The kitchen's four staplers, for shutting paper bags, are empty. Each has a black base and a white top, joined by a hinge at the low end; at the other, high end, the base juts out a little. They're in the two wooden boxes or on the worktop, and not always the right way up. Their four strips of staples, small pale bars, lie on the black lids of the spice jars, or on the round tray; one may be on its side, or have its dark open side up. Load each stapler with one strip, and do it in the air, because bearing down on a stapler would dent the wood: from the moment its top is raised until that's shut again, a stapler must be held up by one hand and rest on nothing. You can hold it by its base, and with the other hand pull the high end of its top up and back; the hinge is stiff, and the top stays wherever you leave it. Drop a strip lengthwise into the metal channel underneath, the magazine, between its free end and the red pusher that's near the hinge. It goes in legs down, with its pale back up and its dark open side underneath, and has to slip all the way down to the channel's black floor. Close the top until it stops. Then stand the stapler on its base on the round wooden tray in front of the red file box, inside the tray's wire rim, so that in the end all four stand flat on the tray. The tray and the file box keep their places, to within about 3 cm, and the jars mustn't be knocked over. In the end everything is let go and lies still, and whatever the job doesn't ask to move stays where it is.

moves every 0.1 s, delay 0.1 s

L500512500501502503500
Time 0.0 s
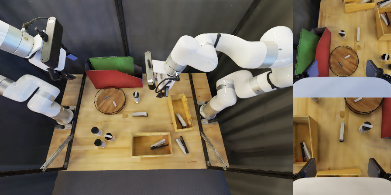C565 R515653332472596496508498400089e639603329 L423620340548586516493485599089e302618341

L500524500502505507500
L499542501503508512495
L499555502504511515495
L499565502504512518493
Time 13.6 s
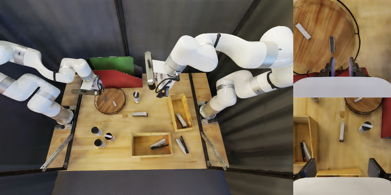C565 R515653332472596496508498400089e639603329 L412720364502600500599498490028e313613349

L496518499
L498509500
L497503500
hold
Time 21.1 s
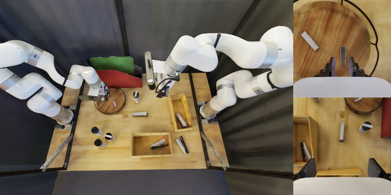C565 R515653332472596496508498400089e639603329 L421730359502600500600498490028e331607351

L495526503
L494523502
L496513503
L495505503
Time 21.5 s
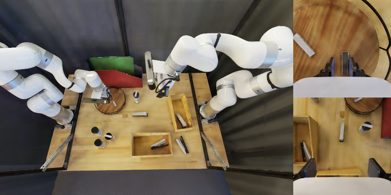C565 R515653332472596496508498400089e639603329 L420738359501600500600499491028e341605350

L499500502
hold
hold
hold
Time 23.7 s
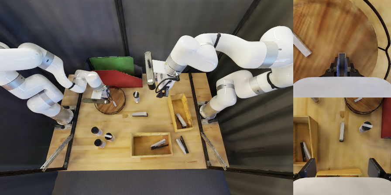C565 R515653332472596496508498400089e639603329 L420739359500600499600500491012e342604349

L500500500501500500489
L500500500500500500489
hold
hold
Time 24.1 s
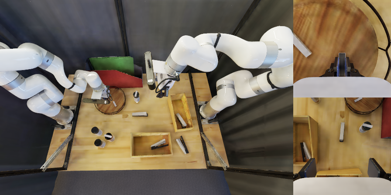C565 R515653332472596496508498400089e639603329 L420739359500600500600500491012e342604349

hold
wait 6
L500491500
L500483500
L505469498
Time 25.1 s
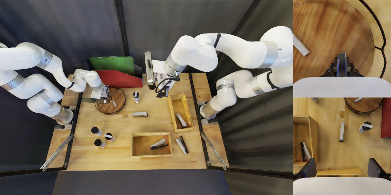C565 R515653332472596496508498400089e639603329 L419736360499600500600501492012e336606350

L504460498
L508447497500501497490
L507440496
L508446479501491497490
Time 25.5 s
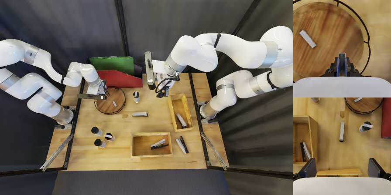C565 R515653332472596496508498400089e639603329 L418716359498600499600502492012e322610352

L505457463501481497490
L501477451501478499490
L500492446501474499490
L496500444502475500490
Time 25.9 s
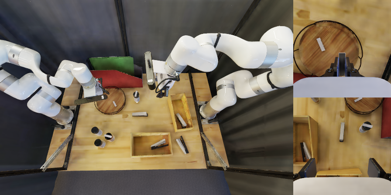C565 R515653332472596496508498400089e639603329 L419705339500600499595500532012e316612350

L495500444502474500490
L496500444501474501490
L496500445501475501490
L496500446502474500490
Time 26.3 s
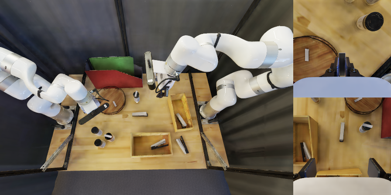C565 R515653332472596496508498400089e639603329 L417705315500600498571501571012e319609345

L496500445502474500490
L496506453502478500490
L497511460501482500490
L497520478501491501490
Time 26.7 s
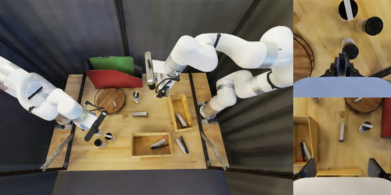C565 R515653332472596496508498400089e639603329 L416706294501600499539501592012e326605340

L498527494
L497523500
L497515502
L499510501
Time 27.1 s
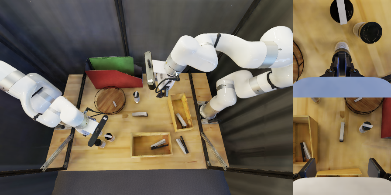C565 R515653332472596496508498400089e639603329 L416714292501600500539500592012e331603337

L499509501
L499506501500500501516
L499503501500500500516
L500501500500500500513
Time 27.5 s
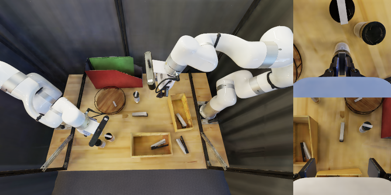C565 R515653332472596496508498400089e639603329 L416717293500600500539500592023e332602336

hold
hold
hold
hold
L500491500500500500511
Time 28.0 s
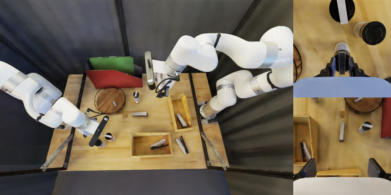C565 R515653332472596496508498400089e639603329 L416717293500600500539500592026e332602336

L500481500500500500511
L502482498503507500512
L502489498506514501507
L501496498509522503507
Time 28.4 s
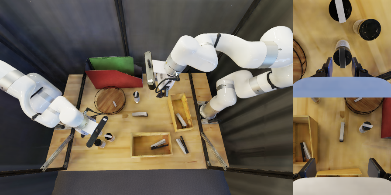C565 R515653332472596496508498400089e639603329 L415711293498600505548496587041e332602336

L500499498511527504500
L500501497511527505506
L500501497512528505500
L500501498512528505506
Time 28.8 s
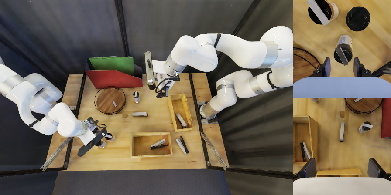C565 R515653332472596496508498400089e639603329 L415711293497597524581488557048e338600333

L499500497512529505500
L500500497512529505506
L500501496512528505500
L499501497512528504506
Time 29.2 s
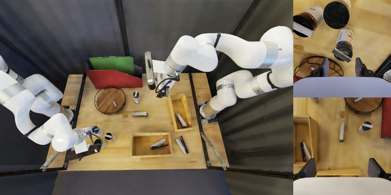C565 R515653332472596496508498400089e639603329 L415711292504591541598489514054e343599329

L499501497512529504500
L499501498511527505505
L498501498510524505500
L499500498508518503500
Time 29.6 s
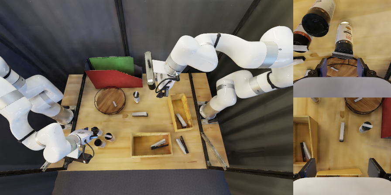C565 R515653332472596496508498400089e639603329 L416711291518584551596497472060e345599327

L499501499505512501500
L499501500502505501500
hold
hold
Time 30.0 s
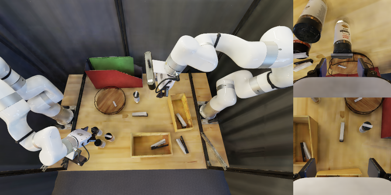C565 R515653332472596496508498400089e639603329 L415711291522582553592500462060e345599326

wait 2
L502508503
L503517506500501500500
L502520509
L501519508
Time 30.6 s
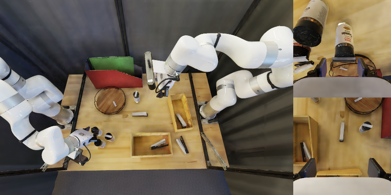C565 R515653332472596496508498400089e639603329 L416716292523582552592499461060e347599325

L501511505501500500495
L499503503501501500495
L500500500500501500495
L500500500500500500495
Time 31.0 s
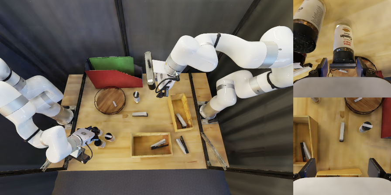C565 R515653332472596496508498400089e639603329 L417719294523582553592500460056e348599323

L500500500500500500495
L500500500500500500495
L500500500500500500495
L500500500500500500495
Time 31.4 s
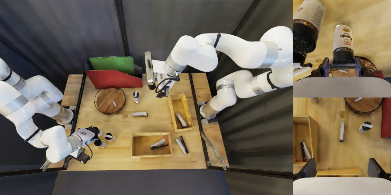C565 R515653332472596496508498400089e639603329 L417719294523582553592500460049e348599323

L500500500500500500495
L500500500500500500495
L500500500500500500495
L500500500500500500507
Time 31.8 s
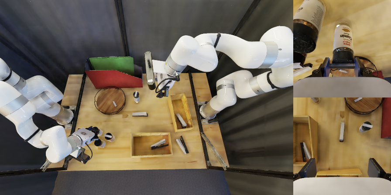C565 R515653332472596496508498400089e639603329 L417719294523582553592500460049e348599323

hold
hold
hold
L500496500499500501500
L500491500497500501500
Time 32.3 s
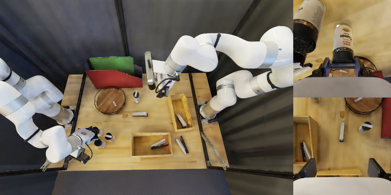C565 R515653332472596496508498400089e639603329 L416719294522582552592501460049e347599325

L501493499491499503500
L500497500485499506500
L500498502479499508500
L500498501475498510500
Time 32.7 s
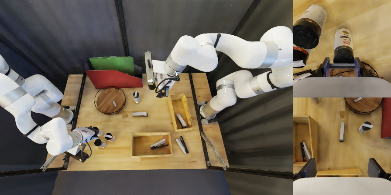C565 R515653332472596496508498400089e639603329 L416717292515593533591501458049e341600333

L500497503473497511500
L500498502472497512500
L500498502472497512500
L501498502472497512500
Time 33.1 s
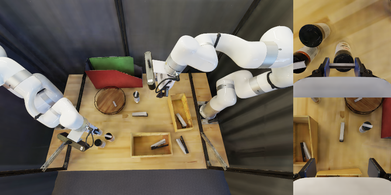C565 R515653332472596496508498400089e639603329 L416716292496600493591500458049e337604345

L501499502472497512500
L501500503473497512500
L501501503473497513500
L503501503473497513500
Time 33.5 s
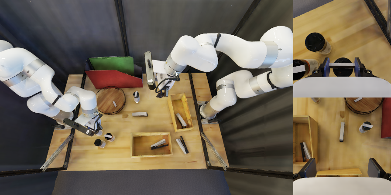C565 R515653332472596496508498400089e639603329 L414715290479585452590499457049e342606352

L504501505476496512500
L504502507478496512500
L504503507484497509500
L505505510491496506500
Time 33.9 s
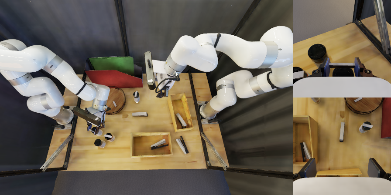C565 R515653332472596496508498400089e639603329 L415715290468561428591500459049e354607355

L503505505495497503500
L502506502
L500503500500500500514
L500501500500500500514
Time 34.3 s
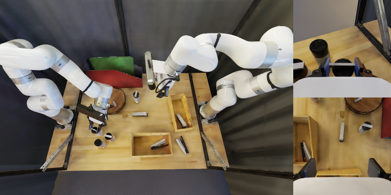C565 R515653332472596496508498400089e639603329 L415717291468558425592500461052e358609358

L500500500500500500510
hold
hold
hold
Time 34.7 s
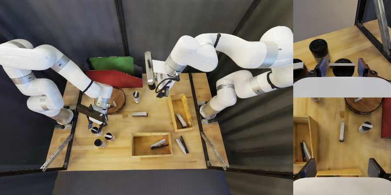C565 R515653332472596496508498400089e639603329 L415717291468558425592500461062e356608357

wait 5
L500501501505500498500
L500501501509500496500
L498501498517501493500
L498502498523502490500
L495501493525505489500
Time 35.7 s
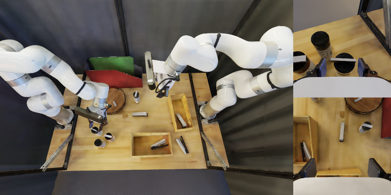C565 R515653332472596496508498400089e639603329 L417718294476577441593501463062e348605351

L496499492525504488500
L497499493526504487500
L496499495527504488500
L497499496527503488500
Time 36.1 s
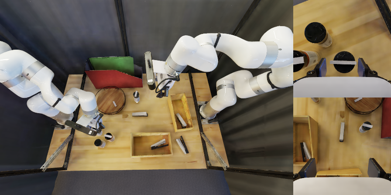C565 R515653332472596496508498400089e639603329 L416718293490597478593501463062e339604346

L499500497526503488500
L498500497527504489500
L498500498527503489500
L500500497525503489500
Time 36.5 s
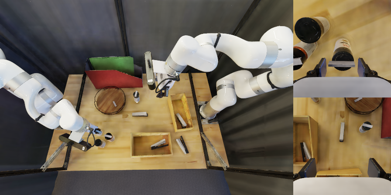C565 R515653332472596496508498400089e639603329 L416718294508598518593500462062e338601337

L499500497523503491500
L499501497516503494500
L500501496510502496500
L500501498505501498495
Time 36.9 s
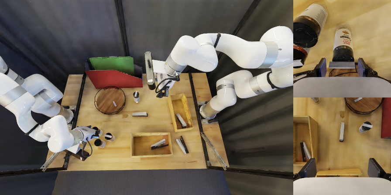C565 R515653332472596496508498400089e639603329 L416718294518589542592499461062e342600330

L499501498501501500495
L499500500500500500495
L500500500500500500495
L500500499500500500495
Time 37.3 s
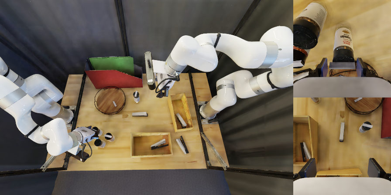C565 R515653332472596496508498400089e639603329 L416718293519588543592499460055e343599328

L500500500500500500495
L500500500500500501495
L500500500500500500495
L500500500500500500495
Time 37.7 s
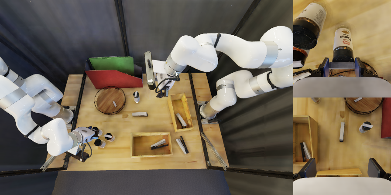C565 R515653332472596496508498400089e639603329 L416718293519588543592500460049e343599328

L500500500500500500495
L500500500500500500495
L500500500500500500495
L500500500500500500507
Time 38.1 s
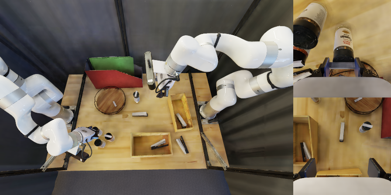C565 R515653332472596496508498400089e639603329 L416718293519588543592500460049e343599328

hold
hold
hold
L500496500499500501500
L500491500498500501500
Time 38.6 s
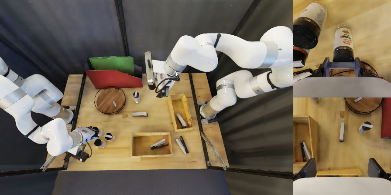C565 R515653332472596496508498400089e639603329 L416718293518589543591501460049e342600329

L501493499491499503500
L501498498485499506500
L500500502480498508500
L500500502475499510500
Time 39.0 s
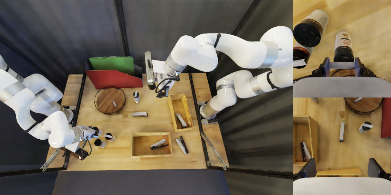C565 R515653332472596496508498400089e639603329 L416716292510597523591501459049e338601336

L500499502473498511500
L500499502473497512500
L500499502473497512500
L501499502473497512500
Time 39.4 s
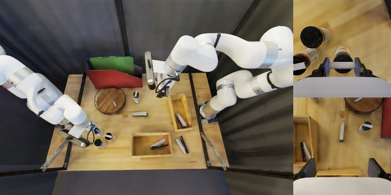C565 R515653332472596496508498400089e639603329 L415716291492598483591500458049e337604345

L502500503473497512500
L503502504473497513500
L502503504474497513500
L504503506475496513500
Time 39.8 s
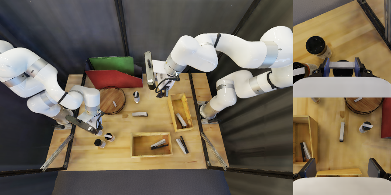C565 R515653332472596496508498400089e639603329 L414715290475579445590499457049e346604349

L504503507477496512500
L506505511481496511500
L505506511487496508500
L506505512490495506500
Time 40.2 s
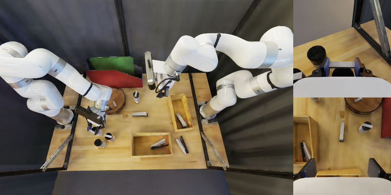C565 R515653332472596496508498400089e639603329 L415716290465556424591500458049e360605349

L503504504493497503500
L502505501
L500503500500500500514
L500501501500500500514
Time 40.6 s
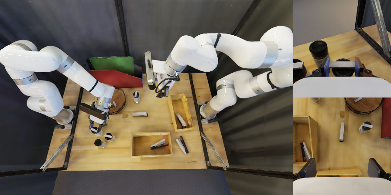C565 R515653332472596496508498400089e639603329 L415718291466550420592500461052e363609356

L500500501500500500510
hold
hold
hold
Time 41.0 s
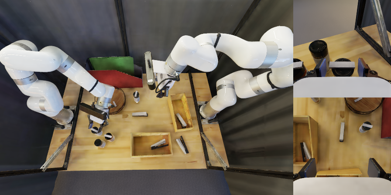C565 R515653332472596496508498400089e639603329 L415718291466550420592500460062e362608356

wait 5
R507504503500500497500 L502492504
R514508506501501494500 L504483509
R523513511502502491500 L506474507
R531517513502501488500 L505468504
R532517513501501488500 L522474510506510491500
